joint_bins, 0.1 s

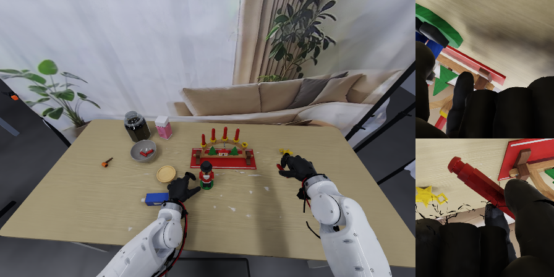R joints -108 -71 104 -107 -54 -6 17, 447 -315 131, 42 67 -61, -86 50 -5, 13, tips 15 -138 198, 21 -149 187, -4 -128 129, 4 -129 100, 23 -132 101. L joints 95 -71 -50 -84 36 16 33, 425 48 37, 38 -82 -42, 91 42 0, 33, tips -18 138 197, -6 174 189, -21 138 96, -6 135 87, 11 128 81. Camera 90 -17 708, 67 1 -74, 1 -100 -1

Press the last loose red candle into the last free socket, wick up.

131 125 127 130 130 128 127 0 128 128 128 128 128 128 128 128 128 128 128 128 128 128 128 128 128 128 128 128 128 128 84 128 128 128 128 128 128 128 128 128 128 128 128 128 128 128
